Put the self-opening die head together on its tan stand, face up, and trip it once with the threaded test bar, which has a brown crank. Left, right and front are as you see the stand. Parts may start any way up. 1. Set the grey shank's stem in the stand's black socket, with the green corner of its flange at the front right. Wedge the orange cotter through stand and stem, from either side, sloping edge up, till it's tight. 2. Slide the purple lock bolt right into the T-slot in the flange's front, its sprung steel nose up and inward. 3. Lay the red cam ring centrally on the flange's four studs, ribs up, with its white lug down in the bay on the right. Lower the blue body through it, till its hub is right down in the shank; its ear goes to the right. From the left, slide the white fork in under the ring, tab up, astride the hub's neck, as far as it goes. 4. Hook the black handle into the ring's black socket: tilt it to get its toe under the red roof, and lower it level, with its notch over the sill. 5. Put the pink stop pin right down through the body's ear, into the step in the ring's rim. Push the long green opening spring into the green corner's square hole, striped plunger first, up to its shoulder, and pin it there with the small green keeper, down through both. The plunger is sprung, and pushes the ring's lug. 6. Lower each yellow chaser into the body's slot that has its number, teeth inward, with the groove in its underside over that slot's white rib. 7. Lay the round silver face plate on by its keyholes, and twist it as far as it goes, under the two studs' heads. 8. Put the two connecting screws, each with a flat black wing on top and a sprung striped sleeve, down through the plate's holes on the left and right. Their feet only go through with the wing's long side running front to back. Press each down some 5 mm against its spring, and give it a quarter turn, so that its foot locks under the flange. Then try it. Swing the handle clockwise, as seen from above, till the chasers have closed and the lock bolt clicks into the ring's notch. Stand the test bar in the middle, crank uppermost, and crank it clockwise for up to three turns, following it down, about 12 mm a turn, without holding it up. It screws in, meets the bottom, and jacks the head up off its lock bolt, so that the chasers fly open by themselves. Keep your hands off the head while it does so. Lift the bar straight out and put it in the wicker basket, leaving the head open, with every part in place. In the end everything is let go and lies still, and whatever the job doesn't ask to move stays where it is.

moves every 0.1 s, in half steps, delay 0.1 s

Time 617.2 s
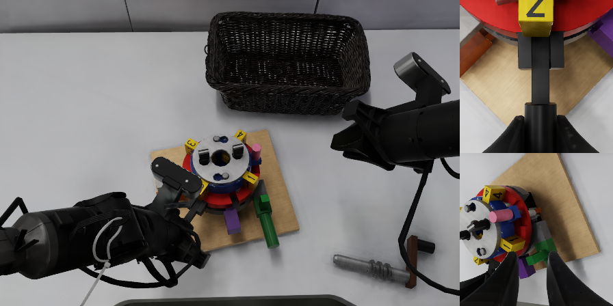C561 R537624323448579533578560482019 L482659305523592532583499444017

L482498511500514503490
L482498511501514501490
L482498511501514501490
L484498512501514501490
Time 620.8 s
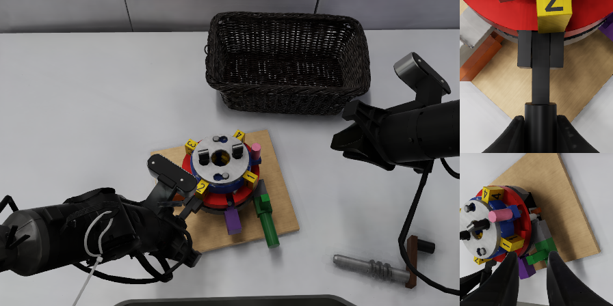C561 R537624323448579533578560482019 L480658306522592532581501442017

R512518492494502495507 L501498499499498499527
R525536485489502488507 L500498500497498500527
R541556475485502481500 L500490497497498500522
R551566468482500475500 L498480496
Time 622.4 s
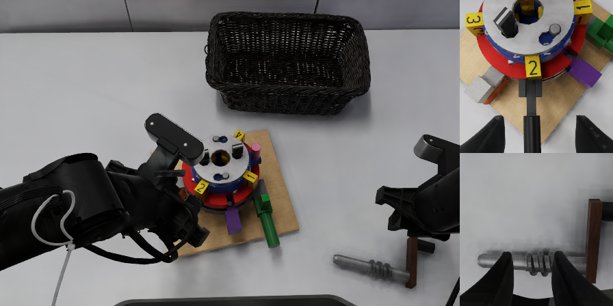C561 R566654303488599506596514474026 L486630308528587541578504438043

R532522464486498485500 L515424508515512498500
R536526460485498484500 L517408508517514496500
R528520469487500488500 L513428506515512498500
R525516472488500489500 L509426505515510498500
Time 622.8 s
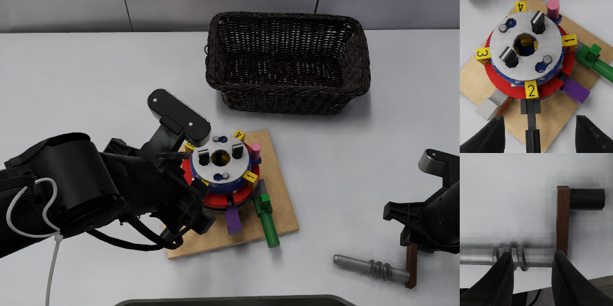C561 R570657299494600501597506475026 L489620309531584545576506435043

R524514473490500491500 L506420503515510498500
R524514470488500489500 L506412503515510498500
R519510476491500492500 L503434500513510498500
R512506484493502496500 L501444499510508498500
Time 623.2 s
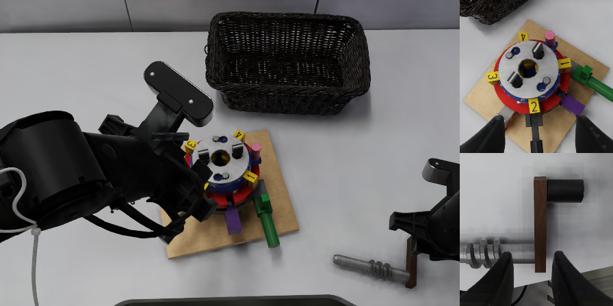C561 R573658297498600498597501476026 L490609310534581549574509434043

R505504488494502497500 L499448499510508498500
R504502490 L499446499510508498500
R504502490 L499450499510508498500
R504502490 L500462497508506500500
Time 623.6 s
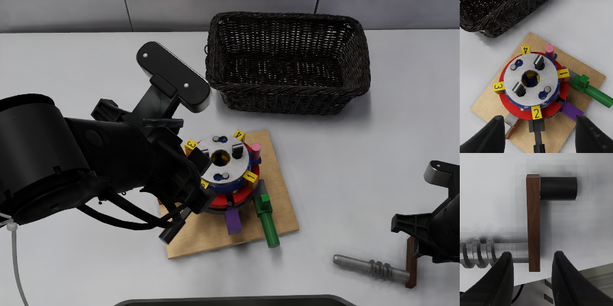C561 R573659296498600498597501476026 L490602310536579550573510433043

R504502490 L499468499508506500500
R504502490 L497470497508506500500
R504502490 L497468497508506500500
R502502491 L499466499507506498500
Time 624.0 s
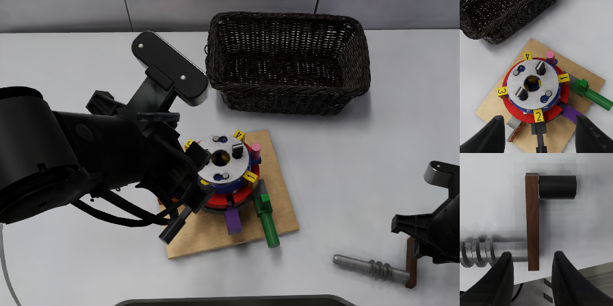C561 R574659296499600497597500476026 L490600310536578552573511432043

R501502493 L499468499507506498500
R500502497 L499470499507506498500
L497476497506506500500
L499482499506504500500
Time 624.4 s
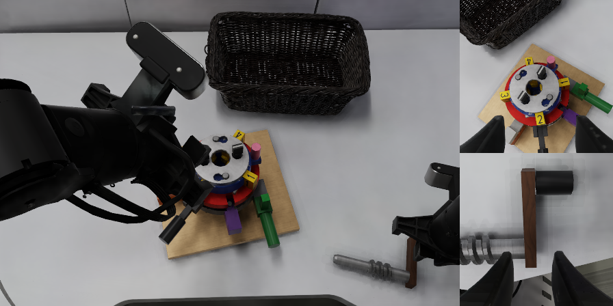C561 R574659295499600496597500475026 L490597310537577552573511432043

L499484499506504500500
L499486499506504500500
L499486499506504500500
L499488499503504500500
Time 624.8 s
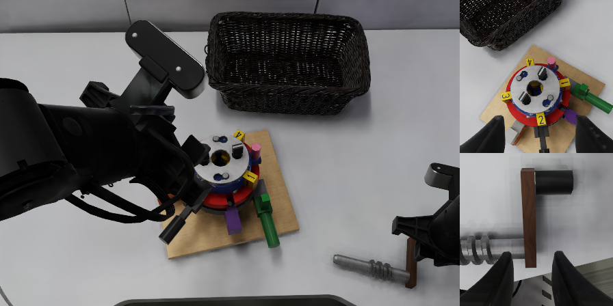C561 R574659295499600495597500475026 L490597310537576553572512432043

L499488499
L499488499
L500488500
L501490499
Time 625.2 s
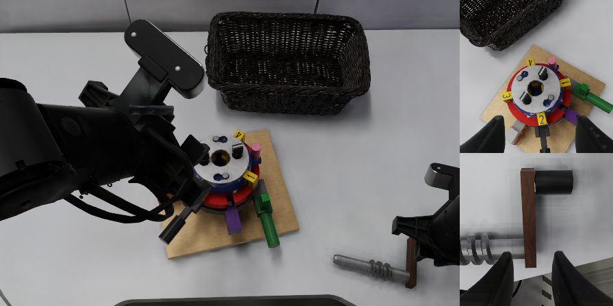C561 R574659295499600495597500475026 L489596310537576553572512432043

L501490499
L500490500
L501490499
L501490499
L501490499
L501490499
R500516503503500500500 L500490500
R499532507 L500492500
R499544510 L499494499
R498544514507500501500 L500496497
R499536513509500502500 L500496497
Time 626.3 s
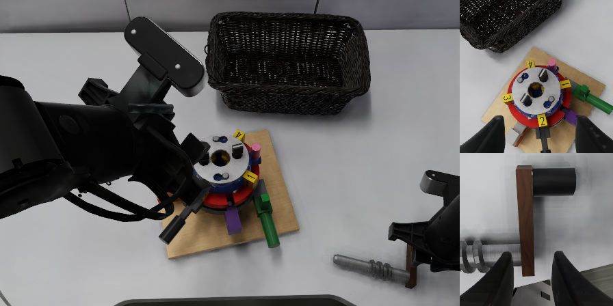C561 R574666294499600494597499475026 L490596310538576553572513431043

R499530510507500501500 L499496499
R499526510 L499496499
R499522510 L499496499
R500516508 L499496499
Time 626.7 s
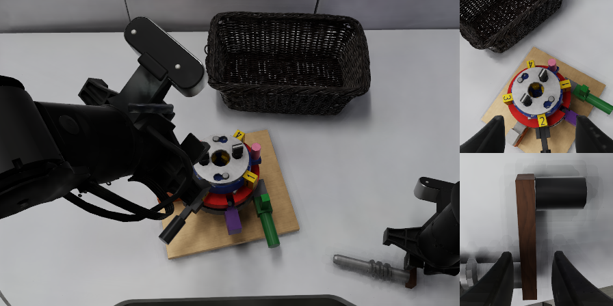C561 R574669295499600495597499475026 L490596310538576553572513431043

R500514508 L499496499
R500516508
R500516508
R502516507
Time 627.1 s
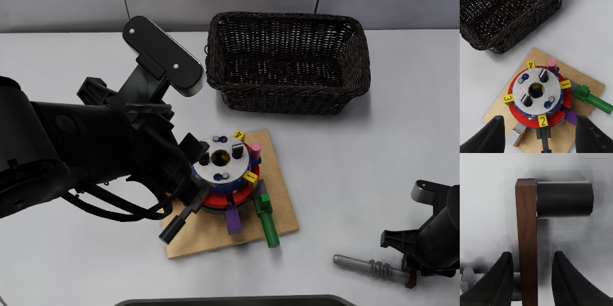C561 R574672295499600495597499475026 L489595310538576553571513431043

R500510506
R500506506
R499502507
R499502507
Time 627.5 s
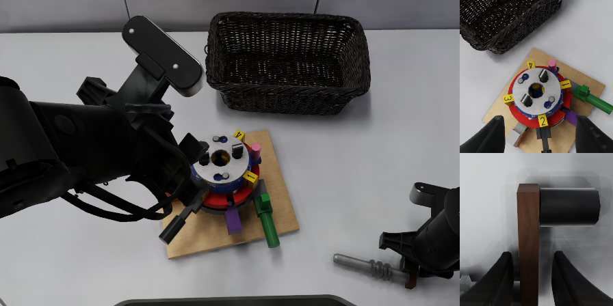C561 R574673295499600495597500475026 L489595309538576553571513431043

R500502506
R499500507
R500500508
R500500506
R499500507
R499500507
R500500506
R500500506
R500500506
R499500507504500501474
R499500507504500501474
R500500506503500500487
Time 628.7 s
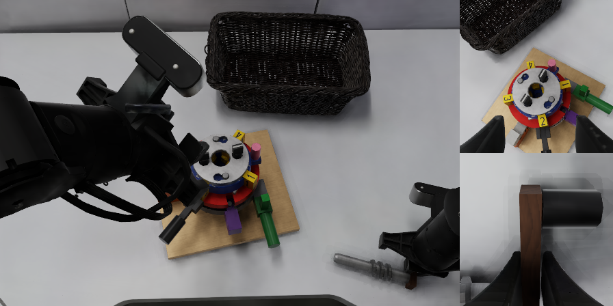C561 R574673295499600496597500475010 L489595309538576553571513431043

R500500506503500500491
R500500506503500500491
R500500506503500500491
R500496503
R501492501500500500491
R500488503
R500486506
R500482506
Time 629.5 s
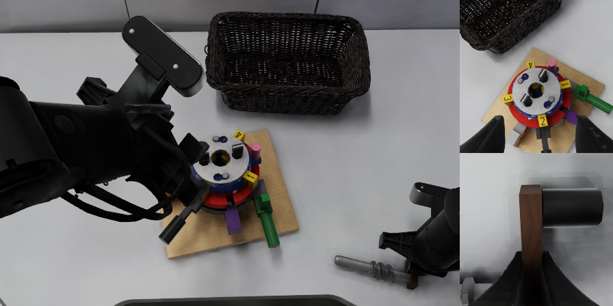C561 R574673294499600494597499475010 L489595309538576553571513431043

R499478510
R499470513
R499464513
R491452522511492502491
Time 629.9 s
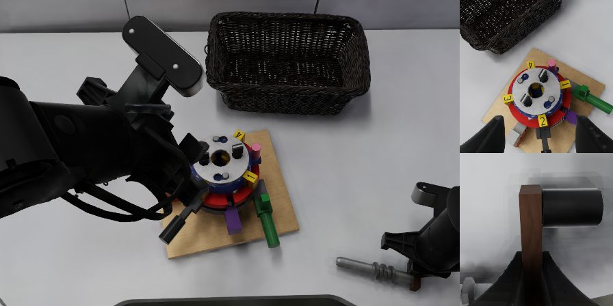C561 R574670294500600494597499475010 L489595309538576553571513431043

R484444529516484503491
R478450545524474506491
R470458557530466506491
R466466561534462507491
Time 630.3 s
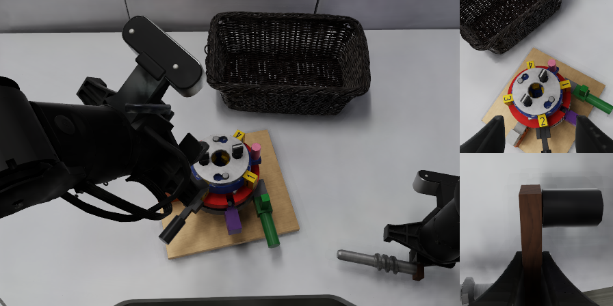C561 R572664298499600502599502489010 L489595309538576553571513431043

R464468567537460507491
R461466570540460506491
R460462571541460505491
R458458570541460505491
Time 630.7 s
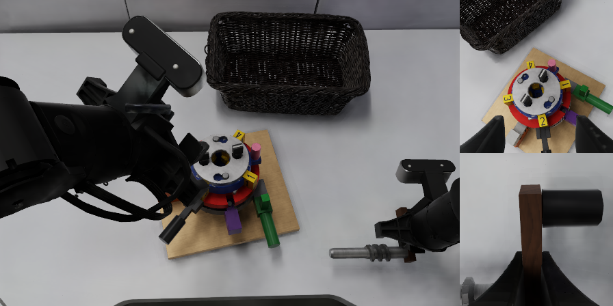C561 R568662305495599515600504509010 L489595309538576553571513431043

R457456569541462502491
R455452567541462502491
R454448566543462503491
R455444565544462502491
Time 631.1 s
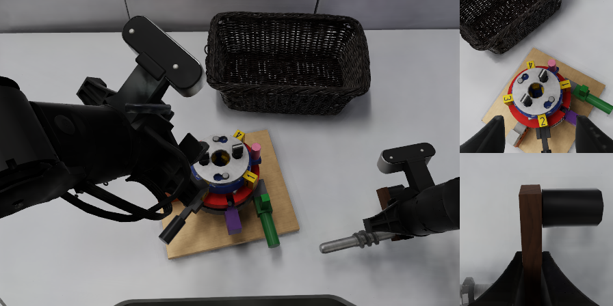C561 R562659312490595529595501530010 L489595309538576553571513431043

R454440563545462501491
R451436561545464501491
R449434559545464501491
R449430556547464499491
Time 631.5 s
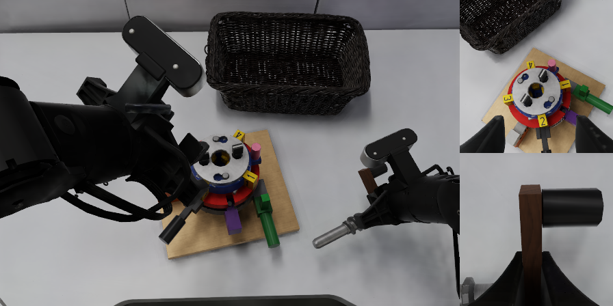C561 R556654319483589543587493549010 L489595309538576553571513431043

R450426555548464500491
R450422552548466500491
R449418551550466499491
R447414547550468499491
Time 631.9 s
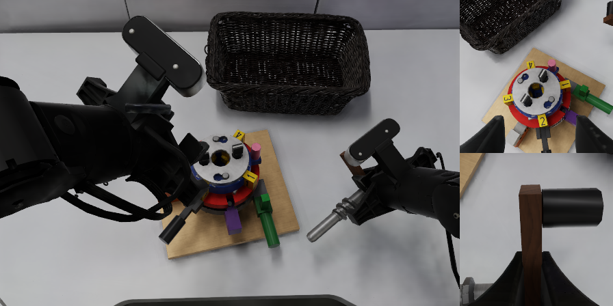C561 R549647325475580555575480563010 L489595309538576553571513431043

R447412544551470500491
R447408541552470499491
R450406538552470499491
R449402535552472499491
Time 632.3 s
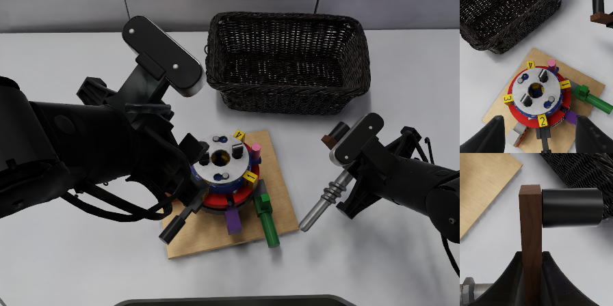C561 R541638329466567566561462570010 L489595309538576553571513431043

R451398531554472497491
R452396527555474499491
R452392524555474499491
R451390518556476497491
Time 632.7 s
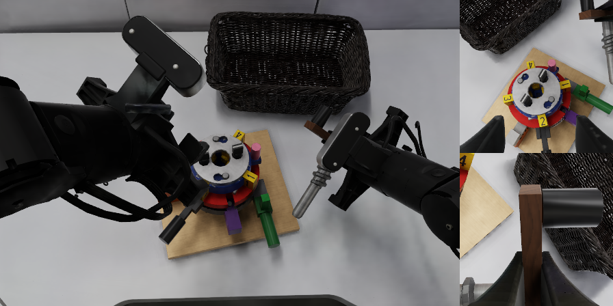C561 R534629332458553573547444568010 L489595309538576553571513431043

R451386515558476498491
R455384511559478497491
R458382508558480501491
R460378502558482501491
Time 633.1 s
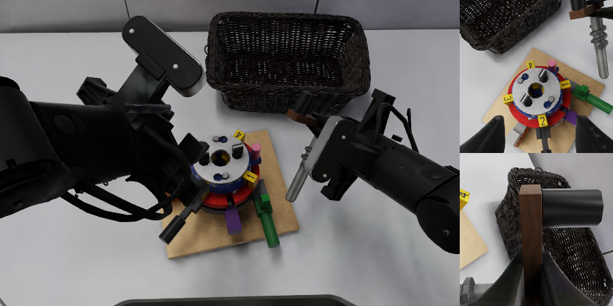C561 R528620333450540577535428560010 L489595309538576553571513431043

R462376498557484503491
R463378493559484500491
R464380492561486501491
R467384489560488503491
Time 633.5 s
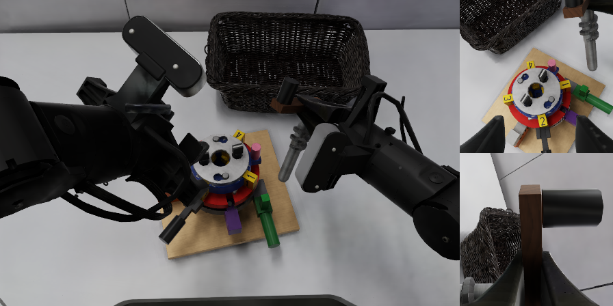C561 R522608332443523579525413543010 L489595309538576553571513431043

R467388486558490501491
R465402485558490498491
R465412485558492496491
R460434485555492493491
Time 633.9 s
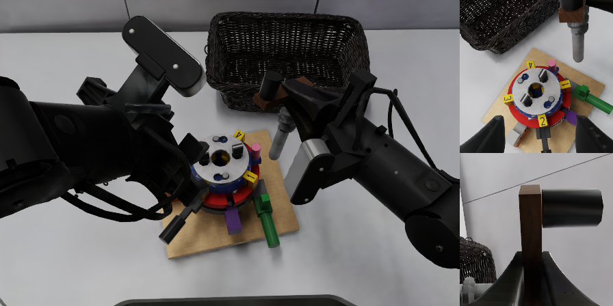C561 R516598329437505577517404520010 L489595309538576553571513431043

R454456485553494489491
R455480487549496488491
R461496489542498487491
R471498493532500491491
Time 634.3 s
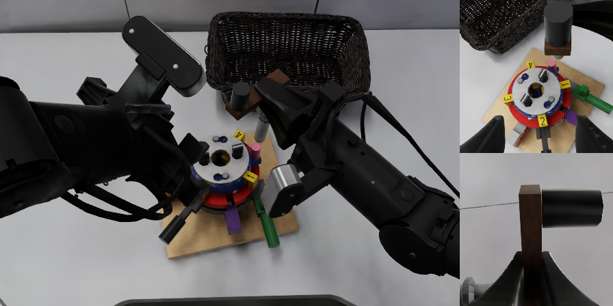C561 R507598327432495573505400497010 L489595309538576553571513431043

R477496493527500494491
R484490494524500497491
R487488494521500498491
R490484493518500500491
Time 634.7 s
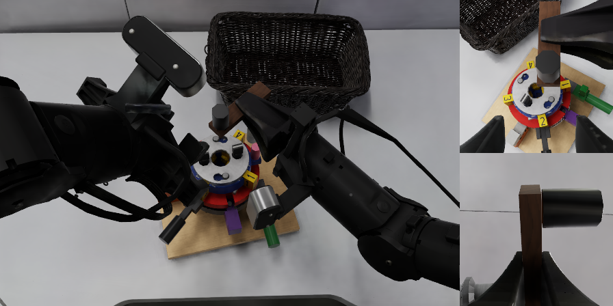C561 R503603326430493571497401487010 L489595309538576553571513431043

R493480496516500503491
R493480496516502503491
R493482496516502503491
R493484493517502502491
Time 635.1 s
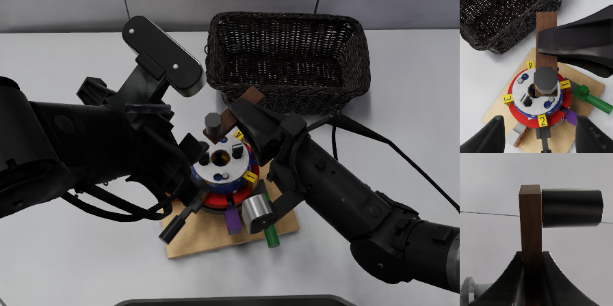C561 R501604325429492570494402483010 L489595309538576553571513431043

R496482496514502502491
R500476497512502505491
R503474500509502508491
R504472501508502510491
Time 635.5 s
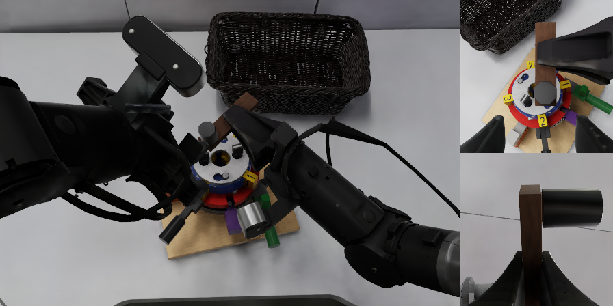C561 R501605324429492570492402480010 L489595309538576553571513431043

R503472500508502510491
R503472500508502510491
R504472501506502508491
R504472501506502508491
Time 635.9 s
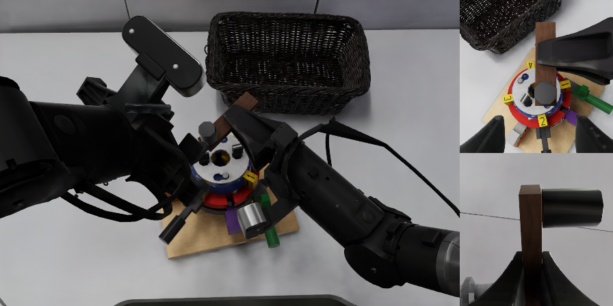C561 R501605324429491570492402480010 L489595309538576553571513431043

R504472501506502508491
R504472501506502508491
R504472501506502508491
R504472501506502508491
R503474500506502508491
R501476501507502507491
R501480501506500505491
R500482500
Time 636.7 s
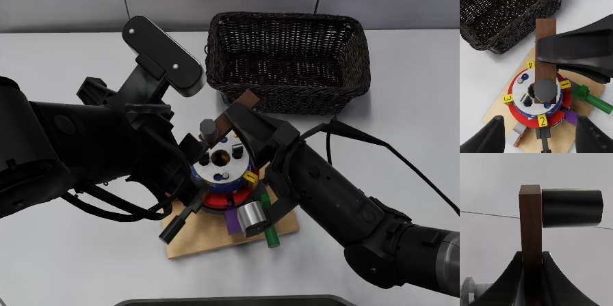C561 R501604324430489570494402479010 L489595309538576553571513431043

R500486500
R499486499
R499486499
R500486500
R500486500
R500486500
R499486499
R500486500
R500486500
R500486500
R499486499
R499486499
R499486499
R499488499
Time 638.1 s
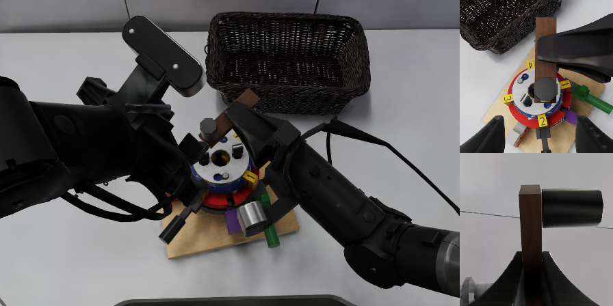C561 R501604324430489570494403478010 L490595309538575553571513431042

R499488499
R500488500
R500488500
R500488500 L509516508500500500493
R499488499 L515532516499502499493
R499488499 L522546523499502499495
R499488499 L524556524
R500488500 L521548519
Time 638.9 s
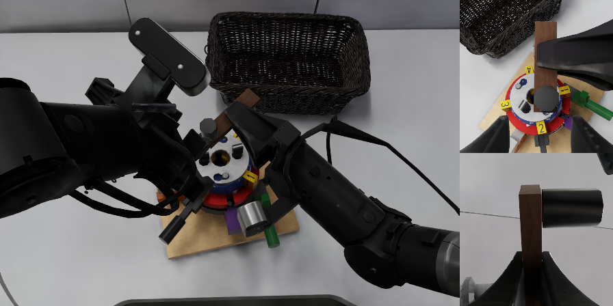C561 R501604324430488570494403478010 L492599312540575553571512431037

R500490500 L518542516
R500490500 L515536516
R499490499 L514534515
R499490499 L509530511
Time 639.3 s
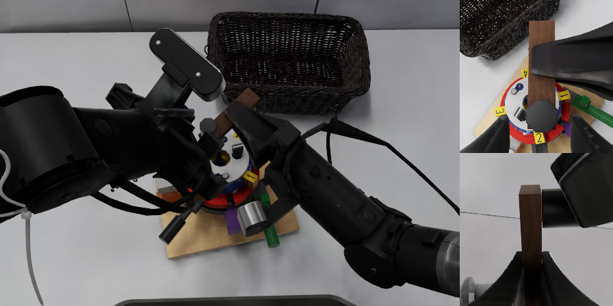C561 R501604324430488570495403478010 L494603315540575553571512430037

R500490500 L508528510
R500490500 L508526510
R500490500 L508526510
R500490500 L508526510
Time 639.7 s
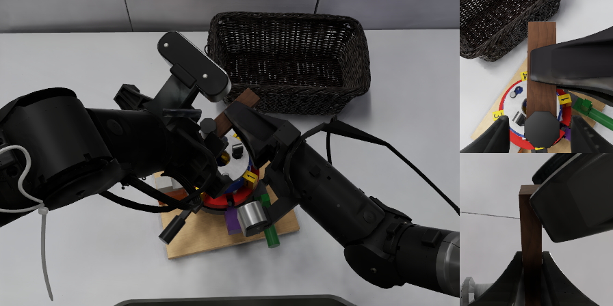C561 R501604324430488570495403478010 L495605316540575553571512430037

R500490500 L508528510
R500490500 L506524508
R500490500 L503522506
R500490500 L500518503
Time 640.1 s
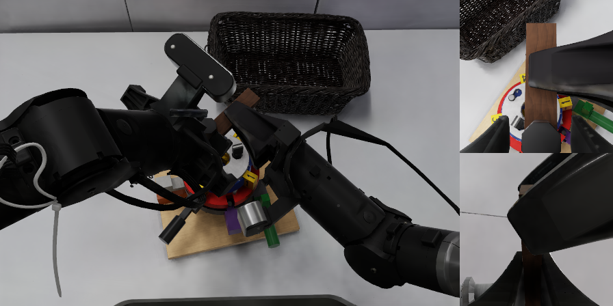C561 R501604324430488570495403478010 L496607317540575553571512430037

R499490499 L501516501
R499490499 L501516501
R500490500 L501516501
R500490500 L501514501
R500490500 L501514501
R500492500 L501514501
R501492501 L500514500
R500492500 L500514500
R500492500 L500512500
R500492500 L500512500
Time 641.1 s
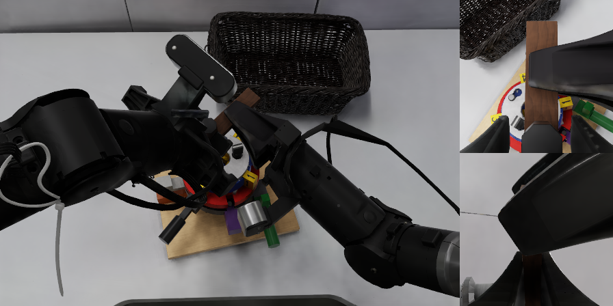C561 R501603324430488570495403478010 L496607317540575553571512430037

R500492500 L500512500
R500492500 L501510501
R500492500 L501506501
R500492500 L500506500
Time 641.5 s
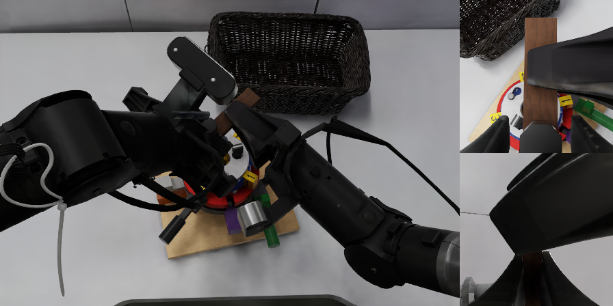C561 R501603324430488570495403478010 L496608317539575553571512430037

R500492500 L500504500
R500492500 L500504500
R500492500 L500504500
R499492499 L500504500
R500492500 L500504500
R500494500 L500504500
R500494500 L500504500
R500496500
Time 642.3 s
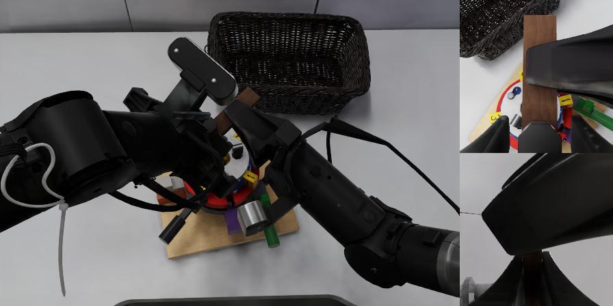C561 R501603324430488570495403478010 L496608317539575553570512430037

R500496500
R500496500
R500496500
R500496500
R499496501
R499496501
R500496500
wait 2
L500500500499500499463
L500500500499500499463
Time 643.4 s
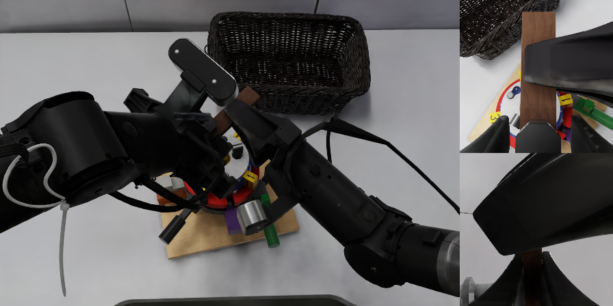C561 R501603324430487570495403478010 L496609317539576552571512430021

L500500500500500500477
L501500499500502500481
L501500499500502500481
L501500499500502500481
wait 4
R500498500500500500515
R500498500500500500515
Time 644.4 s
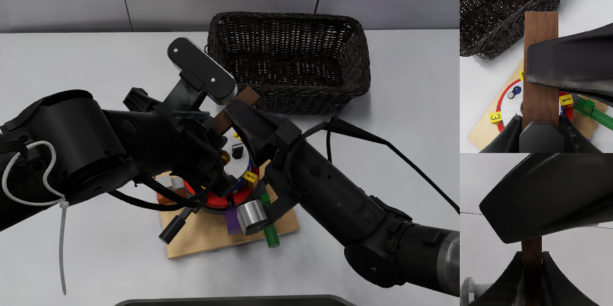C561 R501602324430487570495403478012 L496609317539576552570512430020

R500498500500500500511
R499506501
R499508501
R499508501
R499506501
R500506503
R508508494
R516508485
R527512473
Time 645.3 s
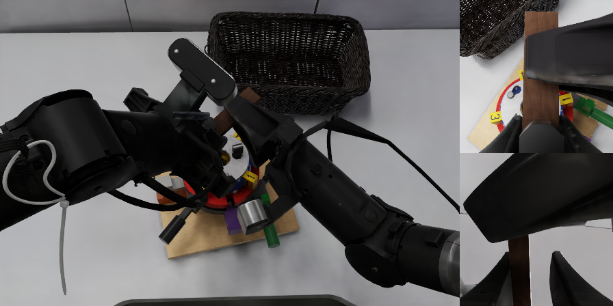C561 R502601323430486570496403477023 L497609317540576552570511429020

R536516466
R553532477489508498500 L494500503
R566546490481514497500 L493500505
R552546499480512495500 L493500505
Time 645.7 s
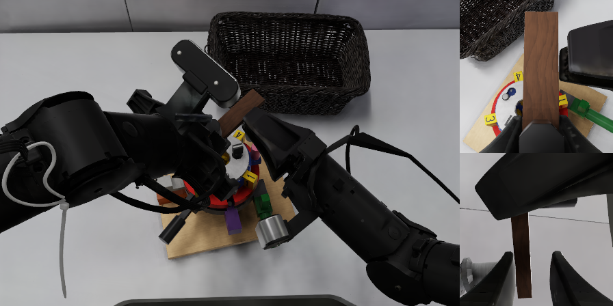C561 R509601319432485571498403478023 L497609317540576551570511429020

R550564516471516493500
R551582533463520491500
R544578532463518491500
R550584531459520492500
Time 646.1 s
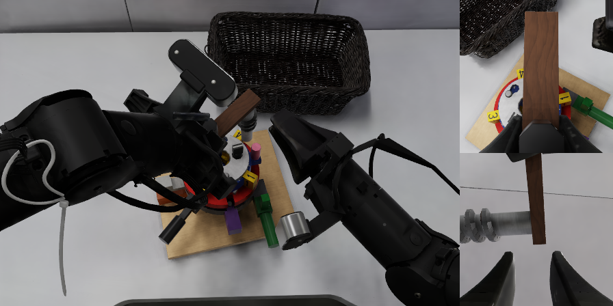C561 R516606323438494579496401489023 L496609317540576551570511429020

R555588531456522492500
R545578522463518493500
R551584519459520495500 L486478504499498499490
R556590518455522497500 L471458506496496496490
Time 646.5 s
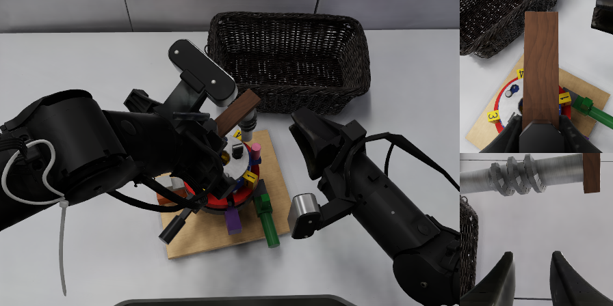C561 R523613327447506584496400505023 L496609317539576551570511430020

R546578512462516498500 L473460503496498496490
R548582506460518499500 L470466500489502498490
R553586504456520501500 L466476502480504501490
R561594501448524504500 L472502504475508504490
